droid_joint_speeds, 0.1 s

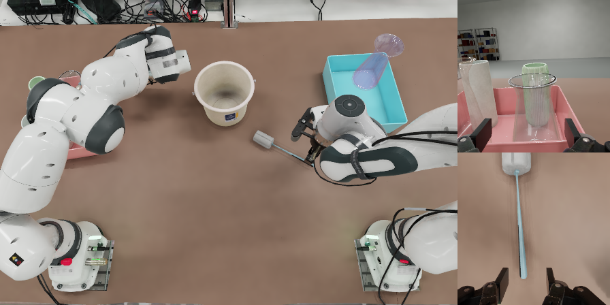R joints 27 -6 12 -161 2 157 -18, 296 -292 90, 1 1 -100, 83 -56 0, 48. L joints -40 55 15 -81 46 77 -137, 569 495 150, -15 98 -14, 99 15 -4, 86. Camera -62 -14 1057, 35 2 -94, 0 -100 -2

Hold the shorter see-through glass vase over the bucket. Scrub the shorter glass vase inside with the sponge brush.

[0.00, 0.02, 0.00, 0.00, 0.00, 0.02, 0.00, 0.44, -0.01, 0.02, 0.01, -0.02, 0.02, -0.02, -0.06, 0.00]
